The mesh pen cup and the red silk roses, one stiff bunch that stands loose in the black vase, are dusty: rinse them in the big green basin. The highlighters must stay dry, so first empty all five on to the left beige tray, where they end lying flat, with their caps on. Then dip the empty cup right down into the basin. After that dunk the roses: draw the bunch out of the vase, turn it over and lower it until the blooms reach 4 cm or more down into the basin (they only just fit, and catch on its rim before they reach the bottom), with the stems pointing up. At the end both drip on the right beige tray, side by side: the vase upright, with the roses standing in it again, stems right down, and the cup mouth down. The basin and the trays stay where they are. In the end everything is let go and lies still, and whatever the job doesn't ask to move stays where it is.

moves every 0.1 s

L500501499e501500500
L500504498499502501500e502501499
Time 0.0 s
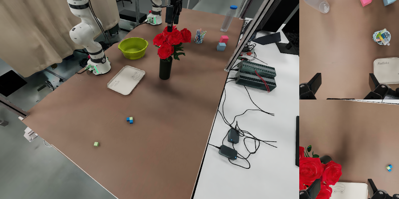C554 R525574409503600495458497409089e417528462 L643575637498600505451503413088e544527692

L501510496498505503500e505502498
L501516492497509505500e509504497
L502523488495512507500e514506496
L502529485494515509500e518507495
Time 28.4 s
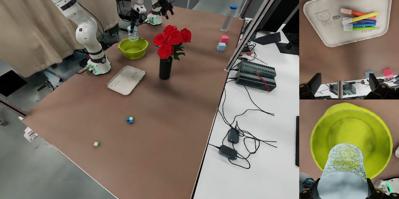C554 R456636538470595503497502400083e379523484 L549630586552580470559492580088e520522711

R491499489498494501490 L511496503506493515500
R493499491498495501490 L512496502506493515500
R494499492498495501490 L508498503506494515500
R494499492498495501490 L507499503507494515500
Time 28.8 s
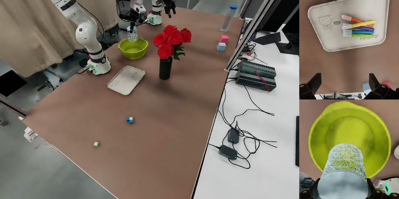C554 R456636537470595502499501400083e378523484 L553629587540589476556497583088e521522712

R495499493498496501490 L505499503506495511500
R496499496499497500490 L503500503506495509500
R498500498 L501501503507495509500
L501501504508495511500
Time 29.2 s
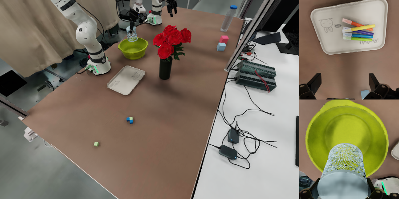C554 R454636536469595500502500400083e377523484 L556628588531593480553501585088e523522712

L503500503508495511500
L504501502508495510500
L501502501507496507500
L497503500506497505500
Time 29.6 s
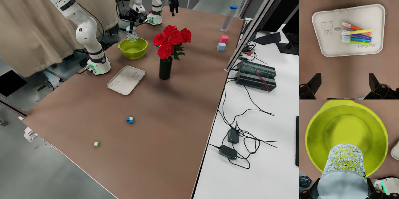C554 R454636535469595500502500400083e377523484 L559627589525595483550502587088e524522711

L494504499505498503500
L493504499505498502500
L494504499505498502500
L495503499505498502500
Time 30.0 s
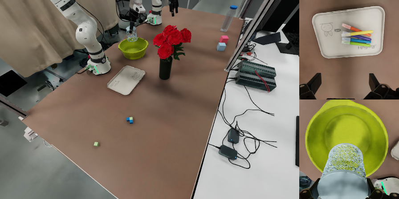C554 R454636535469595500502500400083e377523484 L558627589524596484550502587088e524522711

L496503499504498502500
L498502499
hold
hold
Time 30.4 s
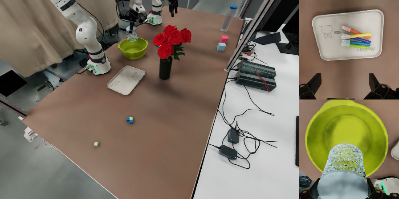C554 R454636535469595500502500400083e377523484 L557628589522597488548500588088e524522708

hold
hold
hold
hold
L501514502501502502475
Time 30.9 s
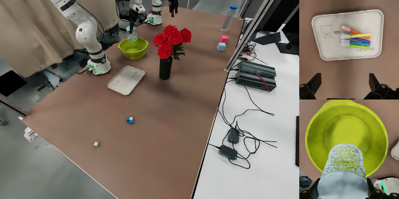C554 R454636535469595500502500400083e377523484 L557628588522597488548499588087e524522707

L503529502502503504475
L504543502504504506478
L505553501504505507463
L505557499503505508472
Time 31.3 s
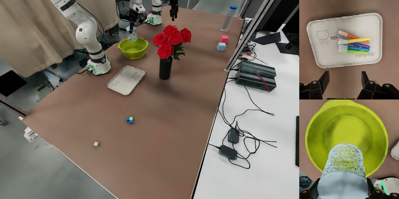C554 R454636535469595500502500400083e377523484 L558638590516599493551498586060e525522701

L505557498503505508475
L505556498503505507460
L506555498503504507466
L507554497503504506475
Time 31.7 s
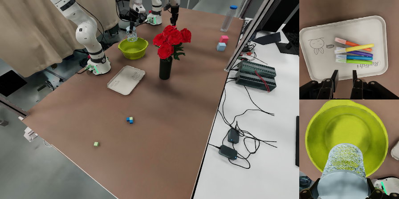C554 R454636535469595500502500400083e377523484 L558652591507600497555499584030e525523691

L508554496502504505470
L509554495502503504479
L511554495501503503488
L511555495
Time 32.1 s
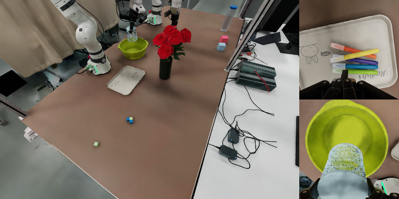C554 R454636535469595500502500400083e377523484 L559669591500600501558499582000e525527677

L510555495
L507552495
L506543495
L505533494
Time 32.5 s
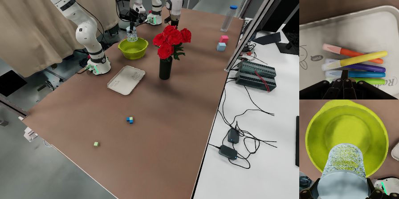C554 R454636536469595500502500400083e377523484 L559682592500600502559499581000e525532666

L506521494
L506511495e511506492
L500505500e510501501
L494502505
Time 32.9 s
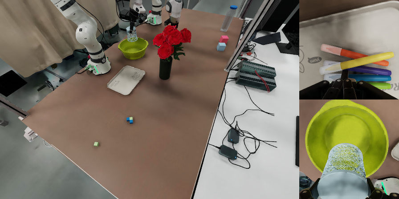C554 R454636536469595500502500400083e377523484 L559686591499600502559499581000e526534663

L490501510
L485501514
L482499517
L480498519
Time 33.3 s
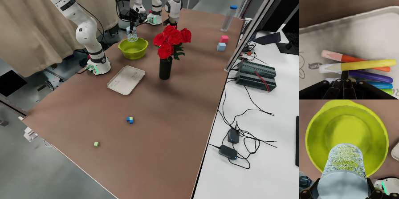C554 R454636536469595500502500400083e377523484 L556687592499600502560499580000e526534663

L478498521
L477498521
L477497521
L477497521
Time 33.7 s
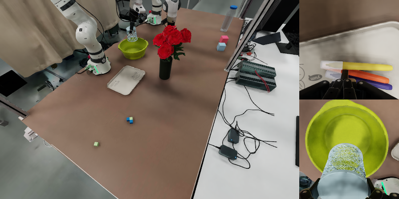C554 R454636536469595500502500400083e377523484 L550687597499600502560499580000e525532666

L483497516
L489496512498498499500
L496473507498498499500
L501450503497498498500
